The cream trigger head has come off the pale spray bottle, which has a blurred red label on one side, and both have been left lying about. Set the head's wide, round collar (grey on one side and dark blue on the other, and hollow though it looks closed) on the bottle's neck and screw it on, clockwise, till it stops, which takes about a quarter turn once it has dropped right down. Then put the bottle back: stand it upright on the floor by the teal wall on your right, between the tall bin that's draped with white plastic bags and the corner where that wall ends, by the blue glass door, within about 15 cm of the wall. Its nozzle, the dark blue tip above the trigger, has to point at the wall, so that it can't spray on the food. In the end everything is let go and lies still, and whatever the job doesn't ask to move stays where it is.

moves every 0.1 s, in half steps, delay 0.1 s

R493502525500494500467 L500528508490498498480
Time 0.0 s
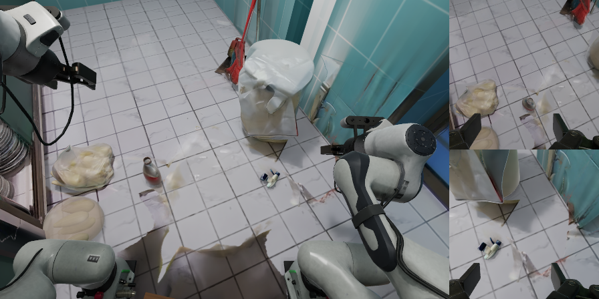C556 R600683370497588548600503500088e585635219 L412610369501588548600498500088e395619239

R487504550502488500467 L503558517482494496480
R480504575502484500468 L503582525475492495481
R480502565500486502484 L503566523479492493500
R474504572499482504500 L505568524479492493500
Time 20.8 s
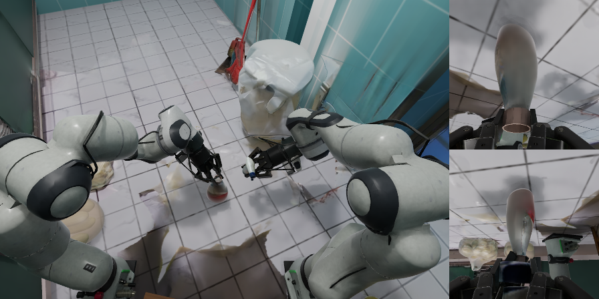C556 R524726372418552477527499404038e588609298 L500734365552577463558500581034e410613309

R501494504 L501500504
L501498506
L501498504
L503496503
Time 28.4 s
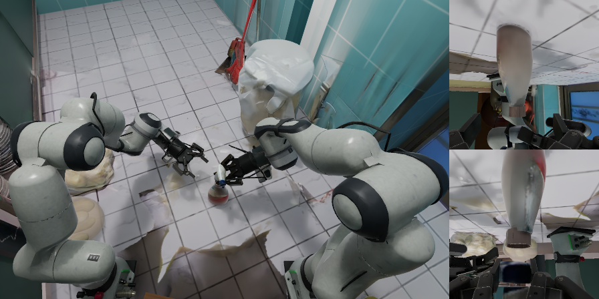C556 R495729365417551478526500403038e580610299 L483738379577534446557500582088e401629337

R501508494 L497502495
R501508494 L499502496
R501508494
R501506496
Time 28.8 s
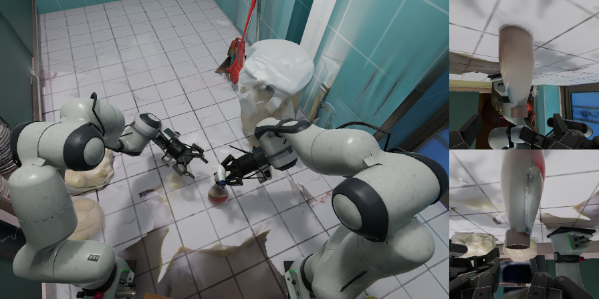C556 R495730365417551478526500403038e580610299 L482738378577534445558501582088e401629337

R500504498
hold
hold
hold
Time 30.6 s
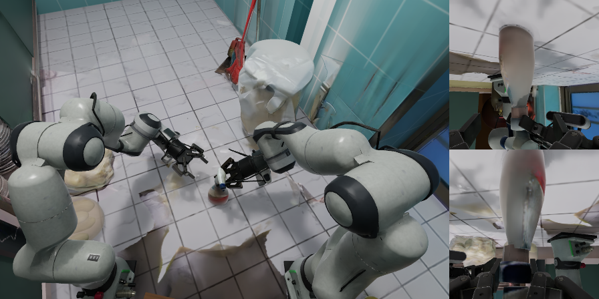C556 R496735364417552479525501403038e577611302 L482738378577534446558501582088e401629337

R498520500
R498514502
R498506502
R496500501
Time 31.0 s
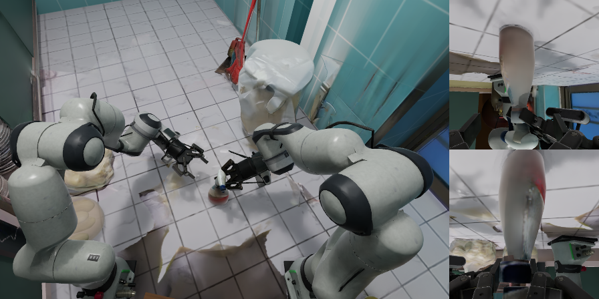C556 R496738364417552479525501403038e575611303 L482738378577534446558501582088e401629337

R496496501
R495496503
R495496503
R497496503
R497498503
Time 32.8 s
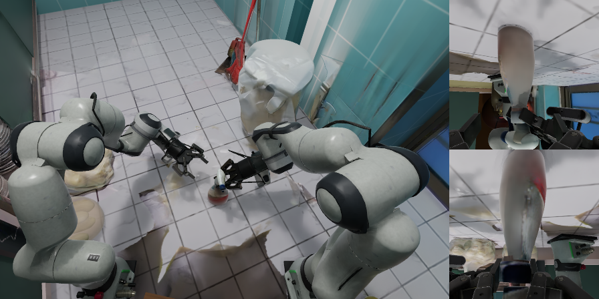C556 R495738364417551478526501403038e574612304 L482738378577534446558501582088e401629337

R500500498500498498515
R500500498500498498515
R500500498500498498509
hold
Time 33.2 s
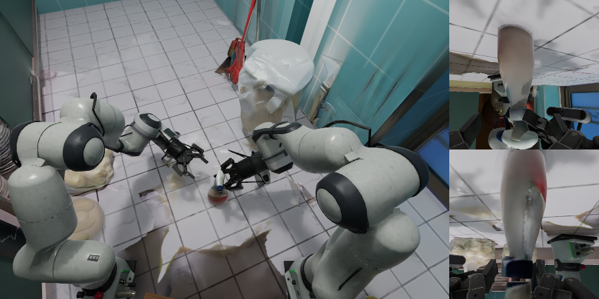C556 R495738365417551478526501403053e574612304 L482738378577534446558501582088e401629337

hold
hold
hold
hold
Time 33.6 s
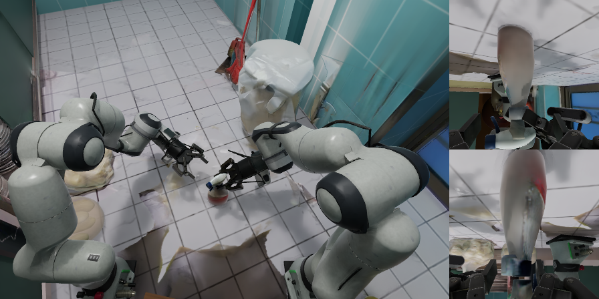C556 R495738364417551478527501404053e574612304 L482738378577534446558501582088e401629337

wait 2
R520500504
R539500508
R566500518 L506508493500496498500
R585496522 L511516486498492498500
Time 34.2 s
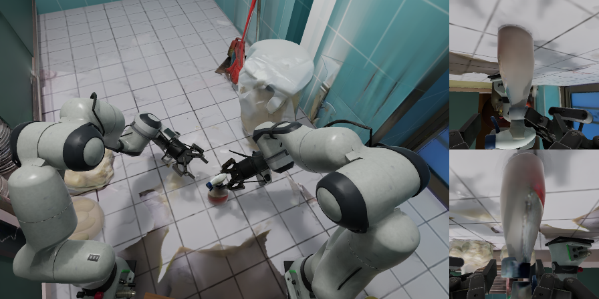C556 R498739365418553477528501404053e574612304 L482738378577534446558501582088e401629337

R584490520 L514520481499490496500
R567464514507498506513 L523522476497486493500
R546440506517492506513 L532522474496480491500
R521434498529482506513 L536522473496476489500
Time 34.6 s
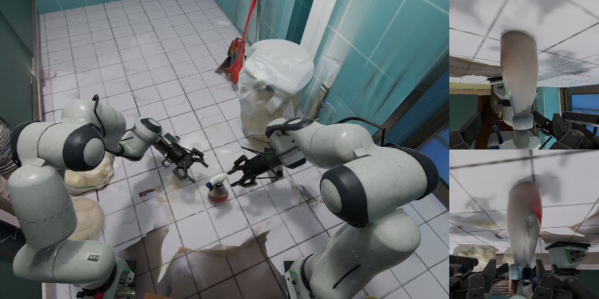C556 R511738369419554478527501404060e578611304 L483742374578534447556500583088e402629337

R508436493540476506500 L539524471494474489500
R506450493546474506500 L539522471494470489500
R504464489548472504500 L540522474494468489500
R501474484549470502500 L544518477493464486500
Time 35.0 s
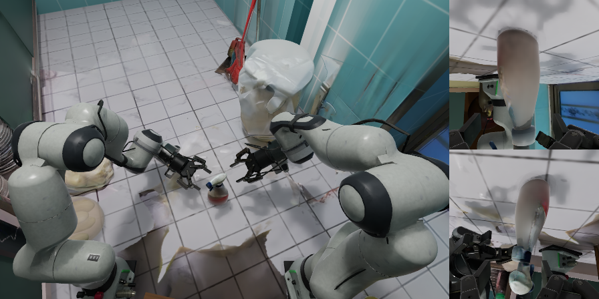C556 R513730371421557478538518409067e585609299 L488747369585529456547499589088e402629337

R500478480547468502500 L545514479493462486500
R496478479547466502500 L548508484494468489500
R496478479547466502500 L552506488494474491500
R496478479545464501500 L557500494495482493500
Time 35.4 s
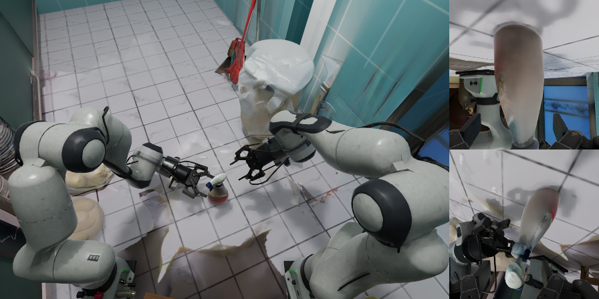C556 R514727372425563480552537423067e589608295 L494750364592524468533500594088e403629337

R494478478545464501500 L560498498497486495500
R492480478545464501500 L546498504499490496500
R492480478544462503500 L531498507498492498500
R492482478542462503500 L518496512498492498500
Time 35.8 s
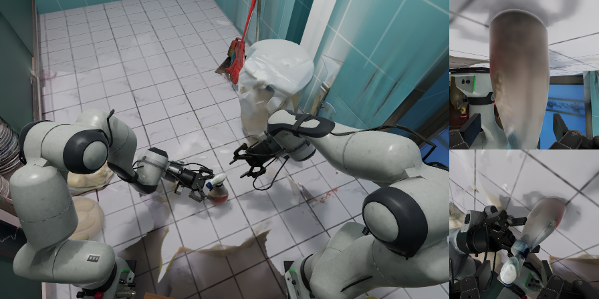C556 R514723372429568481565551444067e592608291 L500751361593522471530500595088e405629337

R492482478541462500500 L511496517497492495500
R492484478541460500500 L510496519497492495500
R490484478541460500500 L511494517497492495500
R489484477541458500500 L509496514499494496500
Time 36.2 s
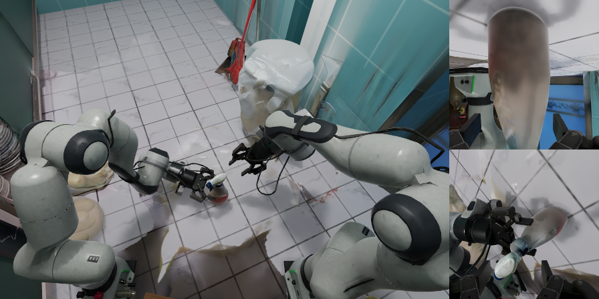C556 R514721372434573482574559469067e595608288 L501751362593522472529500596088e405629337

R488484479541458500500 L508496510
R489484477538458502500 L507496508
R488484479536456502500 L505496505
R488486479536456502500 L503496503
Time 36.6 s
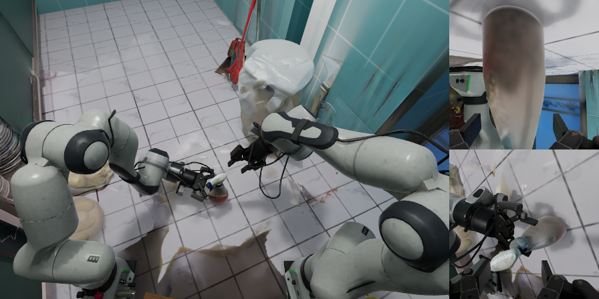C556 R513718371439577484579562496067e597608286 L502750363594521474526500596088e405630337

R488486481537456500500 L503498503
R485486483535454499500
R483486482535454499500
R483486482533452499500
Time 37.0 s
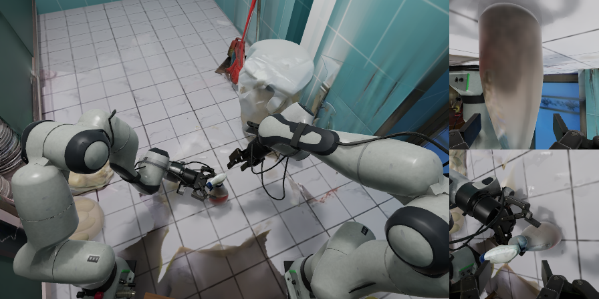C556 R513717370444581485578558524067e598608284 L502750364594521474526500596088e405630337

R483486484533452499500
R483486486533452499500
R481488486531452498500e500500492
R483492486522464501500e497500493
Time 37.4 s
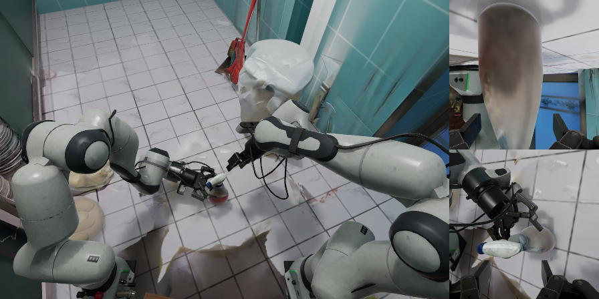C556 R512715370449585487570550550067e599608283 L502750364594520474526500596088e405630338

R486494487512478501500
R496498491506488501500
R501500494503492503500
R503502495502494502500
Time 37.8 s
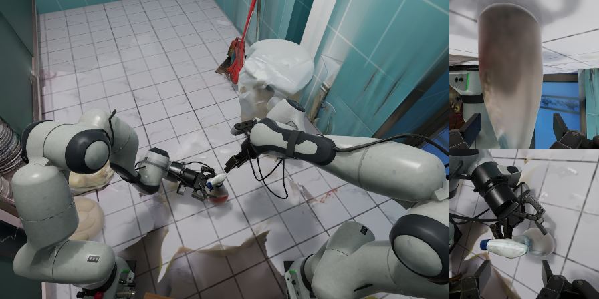C556 R510714369451586487565546561067e599608283 L502750364594520474526500596088e405630338

R503502495
R502502492
R500502492
R498502491
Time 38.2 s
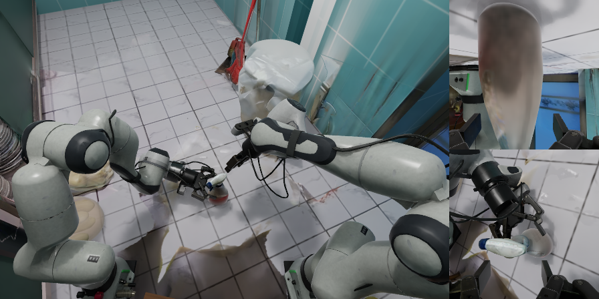C556 R510714369451586488564545562067e599608282 L502750364594520474526500596088e405630338

R498502491
R498502491
R499502494
R499500496
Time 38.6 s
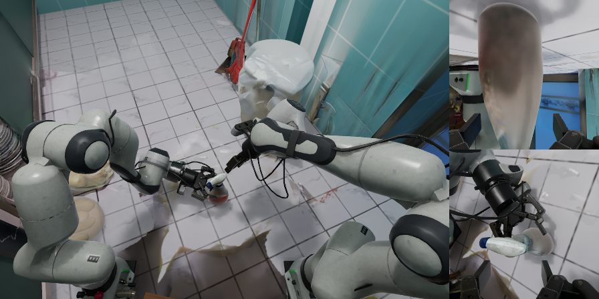C556 R510714368451586487563545563067e599608282 L502750364594520474526500596088e405630338

hold
hold
hold
hold
hold
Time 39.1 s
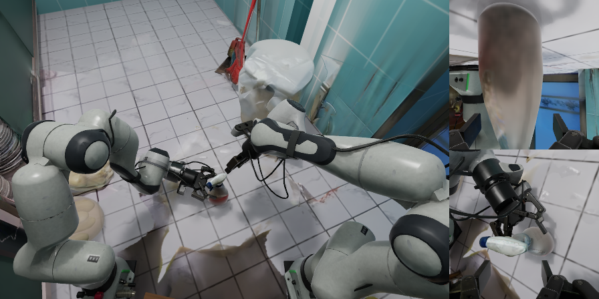C556 R510714368451586487563546562067e599608282 L502750364594520474526500596088e405630338

hold
hold
R498496500509486498500
R497494497517472497500
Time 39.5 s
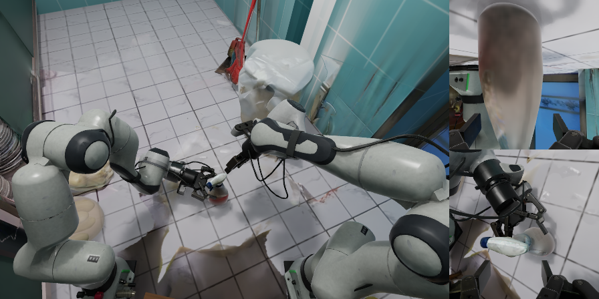C556 R510714368450586487563546563067e599608282 L502750364594520474526500596088e405630338

R494492499524462495500
R494492501528456492500
R495492503529454490500
R492492507529452488500
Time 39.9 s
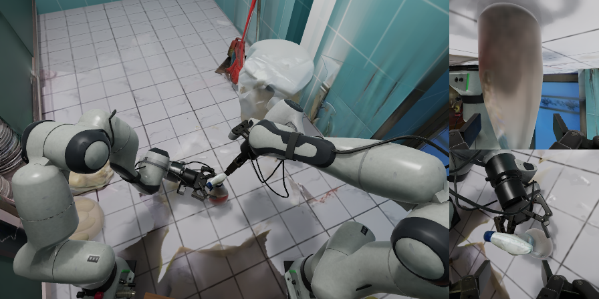C556 R509713366453587487550539577067e599608282 L502750364594520474526500596088e405630338

R490492508529452488500
R488492508529450488500
R486492507527450487500
R486494507527450487500
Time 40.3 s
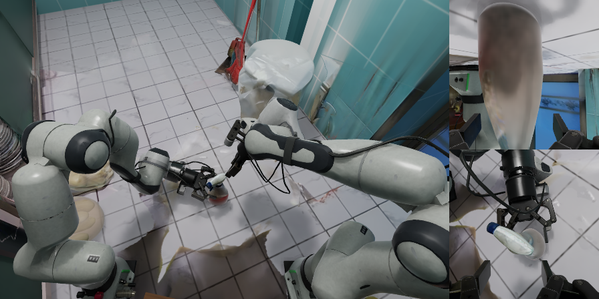C556 R508712366458590489530526592067e599608281 L502750364594520474526500596088e405630338

R486494509525450487500
R488496510525450487500
R488498510523448487500
R487500512524448485500
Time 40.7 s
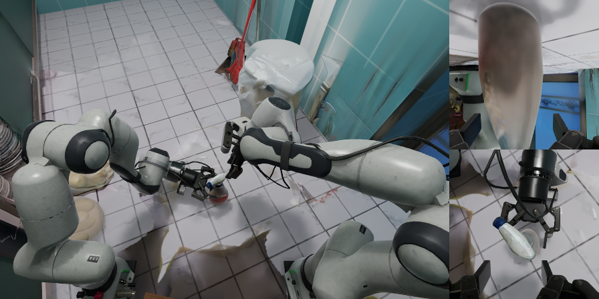C556 R507712365464593490507513599067e598608282 L502750364594520474526500596088e405630338

R485502511522448484500
R483502513522448484500
R483506515520448484500
R484508517520448482500
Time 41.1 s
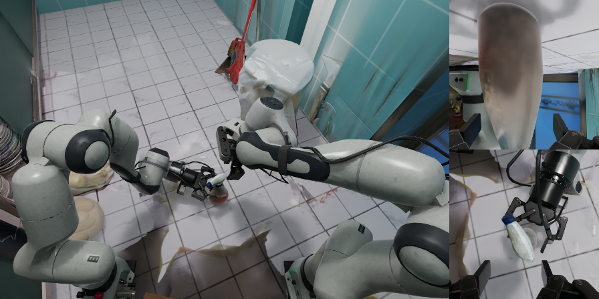C556 R506711363469595492482502598067e598608282 L502750364594520474526500596088e405630338

R484510519520446482500
R481512521518446481500
R481512521518446481500
R481512521518446481500
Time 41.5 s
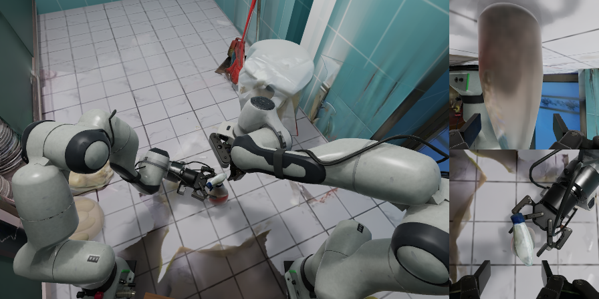C556 R505711363475597493456495590067e597608283 L502750364594520474526500596088e405630338

R481514521516446481500
R481514521517446479500
R481514521517446479500
R479514520515446479500
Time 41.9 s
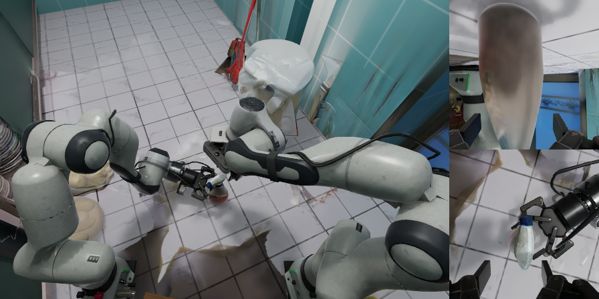C556 R503712362482598494433492574067e594607285 L502750363594520474527500596088e405630338

R479514520514446481500
R481514523514446481500
R481516523512446480500
R483516521512446480500
